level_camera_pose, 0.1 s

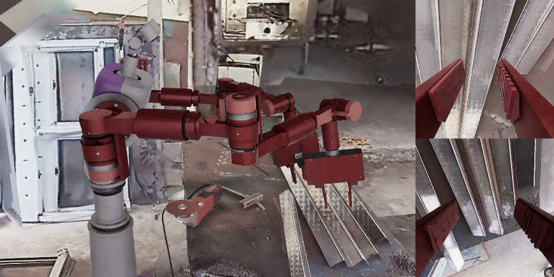R 388 682 1318, 19 98 -1, 96 -19 -19, 61. L 329 740 1617, 20 98 3, -94 20 -27, 31. Base. Head 0 54. Camera 816, 0 34 94, 100 0 0
R597671579519598499596481481061 L582685654520598503406520473031 B500500500 E500500

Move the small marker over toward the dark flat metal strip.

R587670570513599499596487476059 L571686649513599502406514468030 E500499
